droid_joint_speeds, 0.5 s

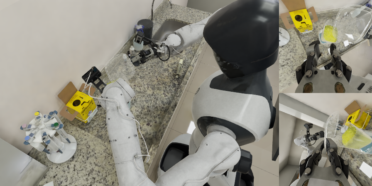R joints 43 -34 -39 -116 79 -16 1, 477 -38 379, 53 85 0, 33 -21 -92, 6. L joints -8 -30 -27 -107 -17 31 -65, 487 161 366, 53 -47 -71, -36 -88 31, 31. Camera 144 532 996, 27 -53 -80, -89 -46 0

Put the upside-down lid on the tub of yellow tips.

[-0.28, -0.18, 0.10, 0.17, 0.37, -0.20, 0.05, 1.00, 0.00, 0.00, 0.00, 0.00, 0.00, 0.00, 0.00, 0.75]
